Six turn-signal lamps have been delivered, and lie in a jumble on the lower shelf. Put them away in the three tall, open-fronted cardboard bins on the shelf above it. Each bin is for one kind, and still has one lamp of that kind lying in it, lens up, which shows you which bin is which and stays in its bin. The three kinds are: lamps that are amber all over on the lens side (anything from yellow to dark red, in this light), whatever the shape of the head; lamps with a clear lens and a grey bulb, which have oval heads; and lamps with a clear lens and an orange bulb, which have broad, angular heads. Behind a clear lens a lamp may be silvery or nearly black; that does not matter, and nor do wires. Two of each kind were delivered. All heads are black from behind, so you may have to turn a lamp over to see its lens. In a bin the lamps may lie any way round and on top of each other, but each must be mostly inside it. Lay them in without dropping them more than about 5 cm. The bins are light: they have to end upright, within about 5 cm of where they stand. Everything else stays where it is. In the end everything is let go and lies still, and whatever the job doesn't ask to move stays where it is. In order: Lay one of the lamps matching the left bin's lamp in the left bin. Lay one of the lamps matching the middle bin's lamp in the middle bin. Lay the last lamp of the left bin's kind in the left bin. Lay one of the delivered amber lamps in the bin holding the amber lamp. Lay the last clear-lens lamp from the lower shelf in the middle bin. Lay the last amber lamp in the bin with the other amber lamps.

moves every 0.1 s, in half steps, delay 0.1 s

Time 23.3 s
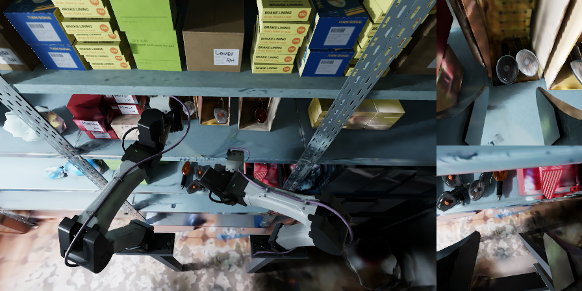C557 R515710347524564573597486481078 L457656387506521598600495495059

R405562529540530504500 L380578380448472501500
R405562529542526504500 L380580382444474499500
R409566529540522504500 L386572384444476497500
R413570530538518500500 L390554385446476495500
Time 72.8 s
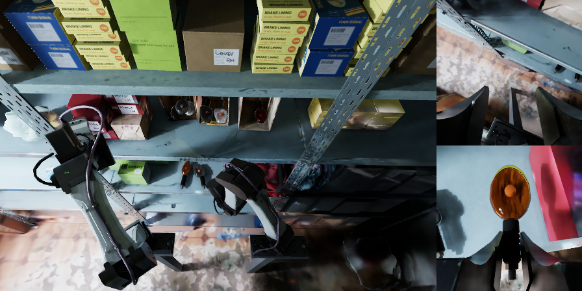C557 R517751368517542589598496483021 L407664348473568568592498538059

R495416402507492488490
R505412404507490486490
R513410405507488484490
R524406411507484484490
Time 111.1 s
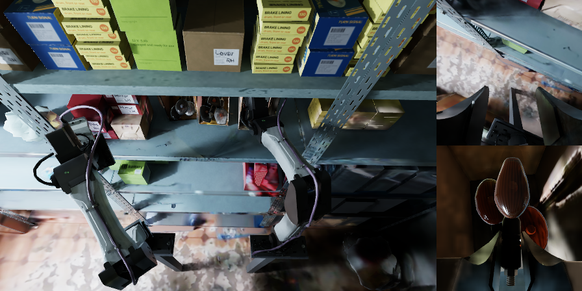C557 R543674409519548586598496481023 L407664348473568568592498538059

R492512508496496504490
R490512506496496504490
R490512506496496506490
R488510507496496506490
R488510507496496504490
R490510506498496504490
R490510506496496504490
R488512507496496504490
R488510507496496504490
R488510507496496504490
R488510505496496506490
R488510505496496506490
R488510505496496506490
R490510504496496504490
R490510504496496504490
R490510504496496504490
R488510505496496506490
R488510505496496504490
R490510502498496504490
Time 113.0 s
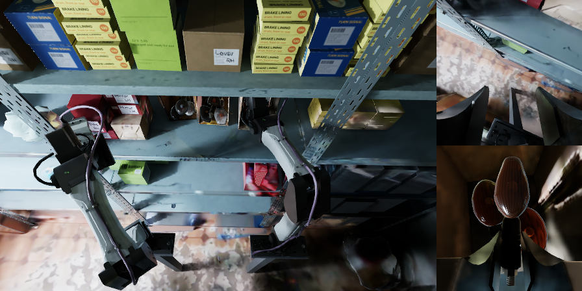C557 R543674410519548586598496481023 L407664348473568568592498538059

R490510502498496504490
R490510502498496504490
R490510502498496504490
R490510502498496504490
R490510502498496504490
R490510502498496504514
R490510502498496504513
R490510502498496504512
hold
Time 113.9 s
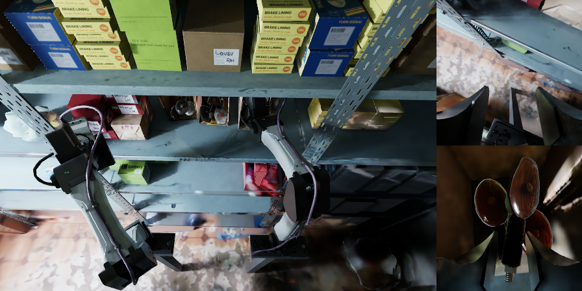C557 R541675410515549586599498484035 L407664348473568568592498538059

R504504498
R506502498
R508502498
R510500498500506498500
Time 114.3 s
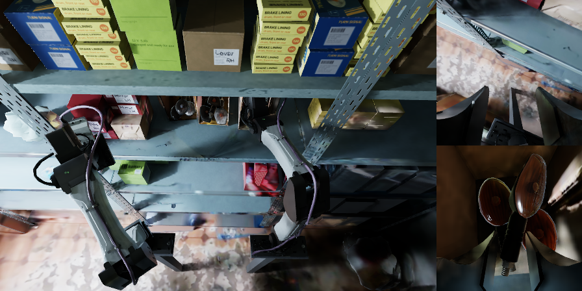C557 R541675410513550586599499485035 L407664348473568568592498538059

R510494492500506498500
R507486486500506498500
R507480478500506498500
R508474468500506498500
R510464451500506496500
R507454434500506496500
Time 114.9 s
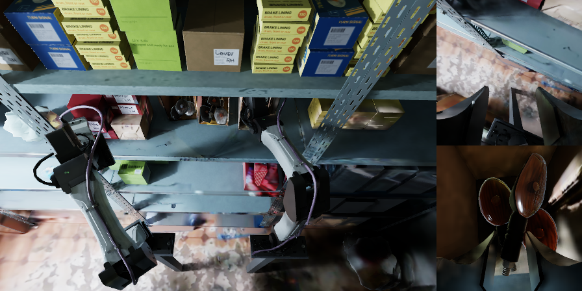C557 R540675409513551585599499485035 L407664348473568568592498538059

R504444410502506496500
R505438394504508496500
R510446373506510496500
R513454363504512496500
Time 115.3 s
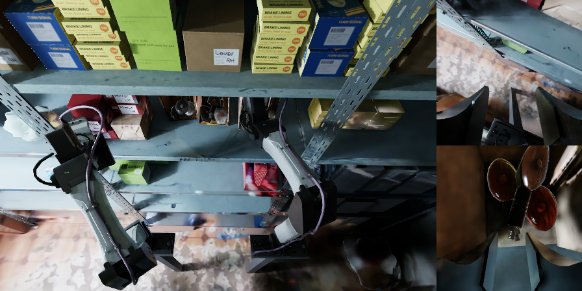C557 R537669396510551585599500488035 L407664348473568568592498538059

R517470367504514494500
R522476377504514494500
R527484399502516494500
R530488412502516492500
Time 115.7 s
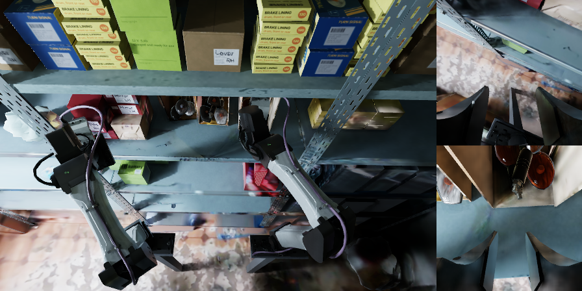C557 R534666377509551585599501489035 L407664348473568568592498538059

R533488442504516492500
R534492462504516492500
R535490478504514494500
R531488484506512494500
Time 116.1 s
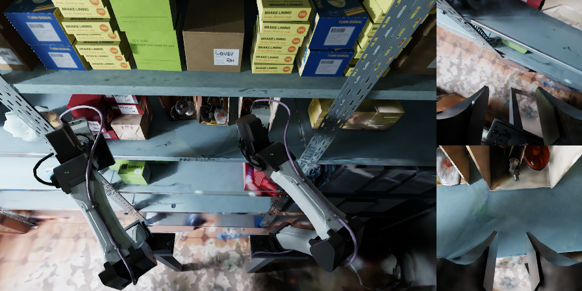C557 R534666373511552585599500487035 L407664348473568568592498538059

R529486487506512494500
R527486487506512494500
R527486487506510496500
R527484487506510496500
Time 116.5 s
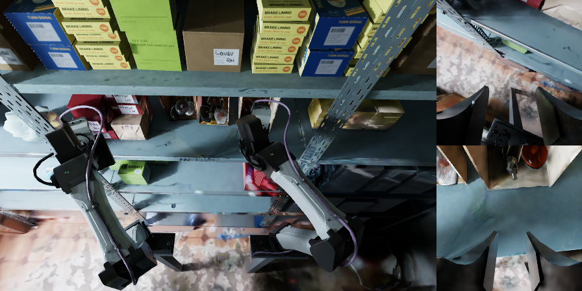C557 R535667373512552584599499486035 L407664348473568568592498538059

R525484487506510494500
R525484487508510494500
R525484487508510496500
R525484489508510496500
R525484489508510496500
R525482489508508496500
R525482489508508496500
R525482489508508496500
R525482489508508496500
R525482489508508496500
R522482491508508496500
R518488493504506496500
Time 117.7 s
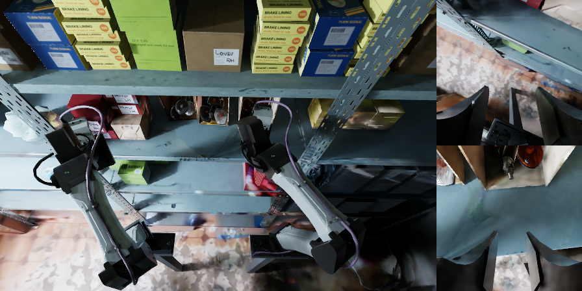C557 R537665371514550585599500484035 L407664348473568568592498538059

R510498496502504496500
R506502498
R504502498
hold
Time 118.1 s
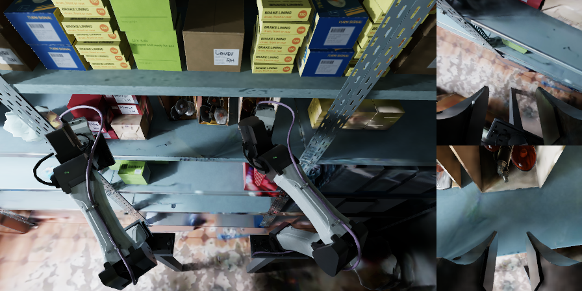C557 R537664371516549586598499483035 L407664348473568568592498538059

hold
hold
hold
hold
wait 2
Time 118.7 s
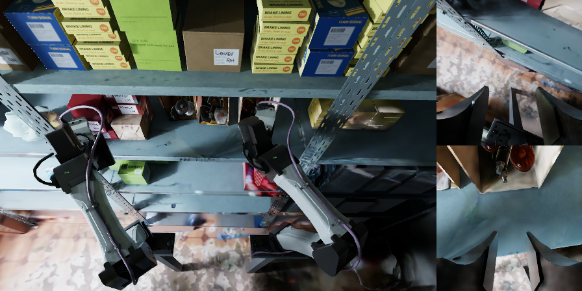C557 R538664371516549586598498482035 L407664348473568568592498538059

hold
hold
hold
hold
